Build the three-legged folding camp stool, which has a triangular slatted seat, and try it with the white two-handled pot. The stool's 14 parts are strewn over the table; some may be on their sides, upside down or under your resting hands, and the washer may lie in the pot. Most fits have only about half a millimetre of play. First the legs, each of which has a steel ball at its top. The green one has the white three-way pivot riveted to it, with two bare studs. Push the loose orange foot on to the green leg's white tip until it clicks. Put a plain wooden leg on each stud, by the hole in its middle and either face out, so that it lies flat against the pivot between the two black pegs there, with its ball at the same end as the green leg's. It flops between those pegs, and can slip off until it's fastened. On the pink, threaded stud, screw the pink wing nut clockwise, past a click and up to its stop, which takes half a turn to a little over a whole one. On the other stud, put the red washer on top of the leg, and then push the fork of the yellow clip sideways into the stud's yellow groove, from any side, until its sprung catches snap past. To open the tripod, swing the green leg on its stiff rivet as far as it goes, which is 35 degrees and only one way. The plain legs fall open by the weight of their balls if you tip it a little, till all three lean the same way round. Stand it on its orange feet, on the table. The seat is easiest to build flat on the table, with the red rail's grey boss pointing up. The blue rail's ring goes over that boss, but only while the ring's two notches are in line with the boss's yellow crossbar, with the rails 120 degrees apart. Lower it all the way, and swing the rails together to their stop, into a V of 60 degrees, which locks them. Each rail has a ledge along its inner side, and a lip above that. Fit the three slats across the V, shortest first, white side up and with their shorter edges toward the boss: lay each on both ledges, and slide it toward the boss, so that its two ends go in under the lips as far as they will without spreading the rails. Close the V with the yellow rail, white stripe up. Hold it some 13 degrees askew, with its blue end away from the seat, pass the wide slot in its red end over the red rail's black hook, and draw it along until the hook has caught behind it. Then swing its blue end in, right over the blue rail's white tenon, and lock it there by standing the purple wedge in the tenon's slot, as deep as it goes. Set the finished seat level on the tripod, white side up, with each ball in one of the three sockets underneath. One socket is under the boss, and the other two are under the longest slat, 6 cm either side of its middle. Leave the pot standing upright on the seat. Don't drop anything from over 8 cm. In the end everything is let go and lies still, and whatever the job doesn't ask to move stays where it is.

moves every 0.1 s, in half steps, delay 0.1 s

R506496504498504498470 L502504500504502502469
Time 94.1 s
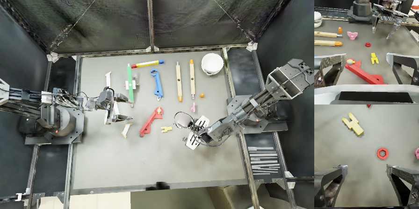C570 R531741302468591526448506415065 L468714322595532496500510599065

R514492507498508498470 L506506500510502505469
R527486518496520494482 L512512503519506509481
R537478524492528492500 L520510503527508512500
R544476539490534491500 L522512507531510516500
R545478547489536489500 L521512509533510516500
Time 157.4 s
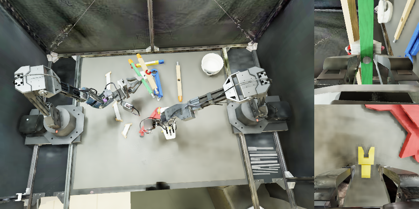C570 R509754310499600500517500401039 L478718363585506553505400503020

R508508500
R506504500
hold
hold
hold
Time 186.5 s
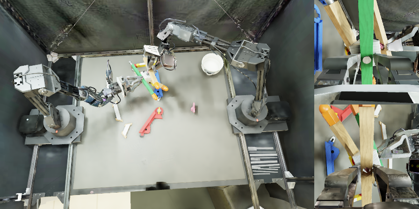C570 R487710368458581458586550511020 L478718364585505553496600497020

R500494494
R498498494500500500490
R500502494
R500506492
R498506494
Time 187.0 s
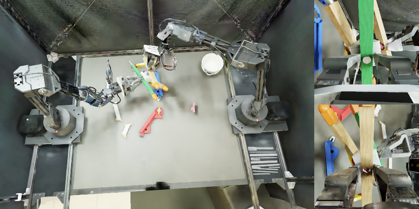C570 R486710368458581458586550510020 L478718364584505553496600497020

R498506494
R496506494
R496508494
R496506494
R496506496
R498506496
R498500496
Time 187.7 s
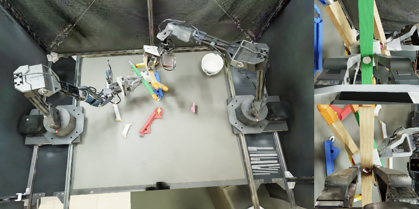C570 R486710368458581458586550510020 L478718364585505553496600497020

R498494496
R500490496502498502490
R500488496
R500484496
R502484496
R502488494
R500488492
R501490490
R499494488
R499500488
R497502486
R499506486
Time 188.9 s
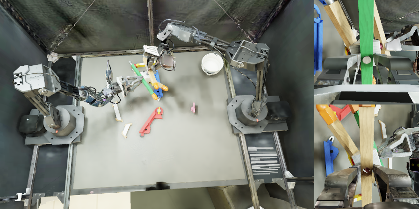C570 R486711368458580458586550509020 L478718364584505553496600497020

R497508486
R499512488500496498490
R499514488
R499516488
R497516490
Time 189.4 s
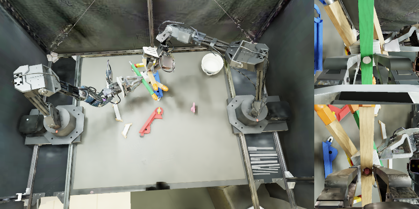C570 R485712367457580458586550509020 L478718364585505553496600497020

R495518488
R497518488
R499514490
R501512490
R500510492
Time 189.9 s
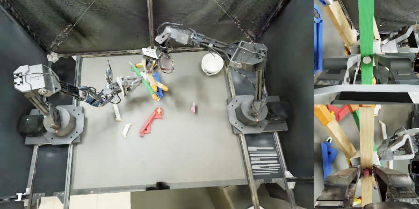C570 R484713367458580458586550509020 L478718364584505553496600497020

R500510492
R502506492
R502506496
R502502498
R504502498
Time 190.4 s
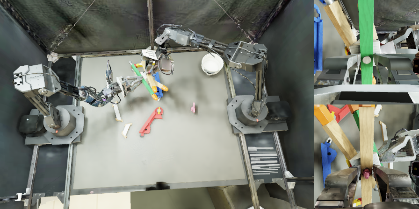C570 R484714366458580458586550511020 L478718363585505553496600497020

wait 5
R502500502500500500514
R502500502500500500513
R502500502500500498510
R498496504
R496494504
R494494504
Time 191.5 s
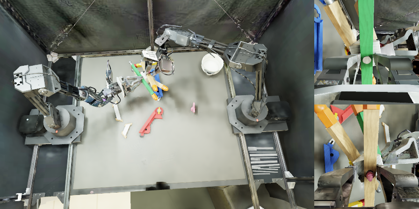C570 R485715365460581457587549511032 L478718364584505553496600497020

R492470508504502506500
R491448511505502512500
R505440518505502510500
R517432523504502506500
R543444525502504498500 L500502500502506500490
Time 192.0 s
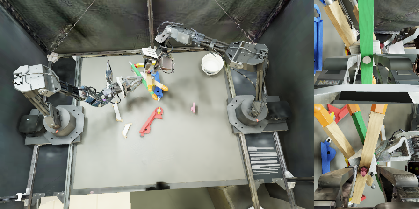C570 R485710366457581459585551512032 L478718364585505553496600497020

R565462526501506490500 L500502502502510500490
R579480517503510484500 L498500506504516500490
R588498507503512478500 L496504508506522500490
R578504503505510480500 L494506508506520500490
R577514493507510480500 L497502510508522498490
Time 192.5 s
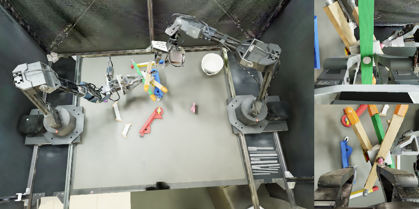C570 R498705370464585462590542508032 L478716364590502544497600500020

R579522487507510478500 L503498510510526497490
R575524484507510480500 L505494514510526497490
R571528478509510481500 L503496514510526497490
R572532470511510481500 L501500512510526497490
R564534466511508483500 L500502508508526498490
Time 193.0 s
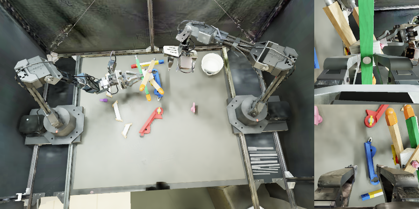C570 R515710368475592470596527502032 L478715366597498525501600507020

R561538458511506483500 L499504510508526498490
R561544456511504483500 L497504510510526499490
R559544457511504485500 L497504512508524498490
R555548455513504485500 L496508508506524500490
R553552451515504487500 L494510504504524500490
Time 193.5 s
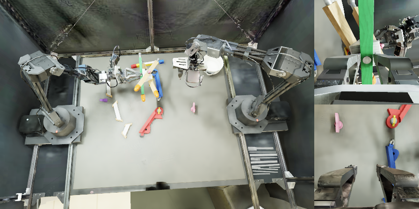C570 R528717360485597480599515497032 L477716367600495505504599513020

R547552453513502487500 L492512504504522500490
R543554448513500489500 L494508506504516500490
R541556446513500489500 L498504508502510500490
R537554444513500489500 L500502508502508500490
R531554448511498489500 L501502510
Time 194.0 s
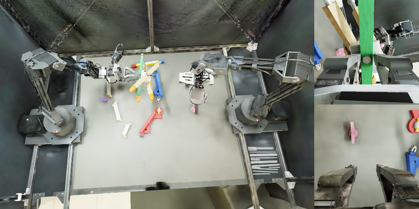C570 R537727349492599490600508495032 L476717366599496490505599514020

R525550455509498490500 L501500510
R520544463508496492500 L499500510
R518538469506498492500 L501502510
R516534475504498492500 L501500510
R515530479502496492500 L502500508
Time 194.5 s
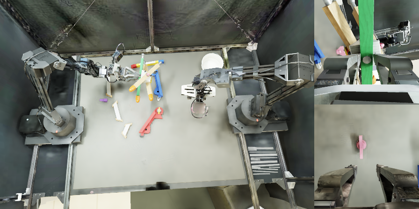C570 R540735341496600497600504494032 L476717367599496488506599515020

R513526485502496492500 L500500506
R513524487502498494500
R513522487502498494500
R511522487502498494500
R511522487502498494500
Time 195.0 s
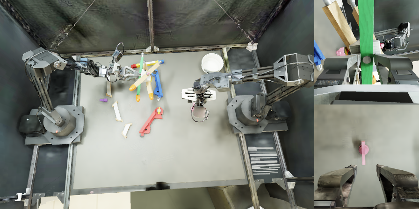C570 R541737338497600499600503494032 L476717367599496489506599515020

R511522487502496494500
R511522487502496494500
R511520489500498494500
R510518493500498494500
R510516497500498494500
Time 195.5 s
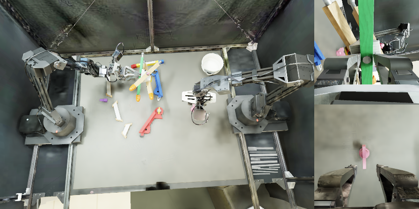C570 R541739336497600500600503494032 L476717367599496489506599515020

R510516497500498494500
R508514496
R508514496500496494500
R508510496
R504506498
R504504500
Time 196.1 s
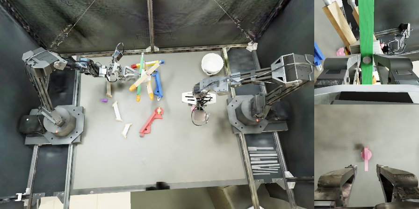C570 R542740336500600500600500495032 L476717368599496489506599515020

hold
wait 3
R498512500
R498524500
R500530500
R500530500
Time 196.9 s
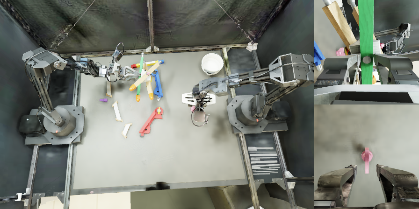C570 R543743336500600500600500496032 L476717368599496489506599515020

R500526500
R500522500
R500516502
R502514502
R502514502
